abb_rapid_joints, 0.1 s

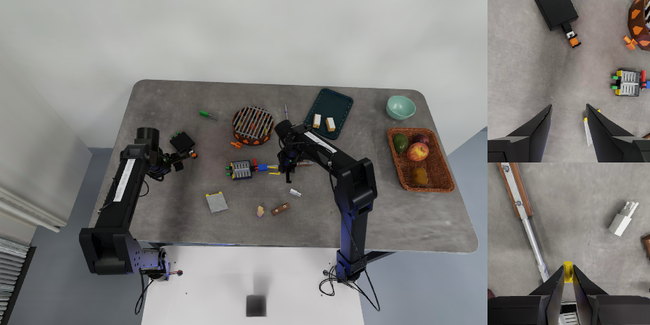R joints 25 116 93 -60 -5 120, 361 -115 58, 2 6 -100, -100 5 -2, 9. L joints 1 78 65 -54 14 -17, 312 270 156, 36 -21 -91, 21 -93 30, 37. Camera -126 47 979, 49 -1 -87, 1 -100 2
T_ROB_R: MoveAbsJ [25.3,116.3,93.1,-60.3,-4.9,119.9], vmax, fine, tool0;
T_ROB_R: g_MoveTo 9.1;
T_ROB_L: MoveAbsJ [1.2,78.3,65.4,-53.5,14.2,-17.4], vmax, fine, tool0;
T_ROB_L: g_MoveTo 37.1;

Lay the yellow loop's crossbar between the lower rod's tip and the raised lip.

T_ROB_R: MoveAbsJ [19.5,115.2,91.8,-57.6,-6.1,111.5], vmax, fine, tool0;
T_ROB_R: g_MoveTo 0.0;
T_ROB_L: g_MoveTo 38.3;
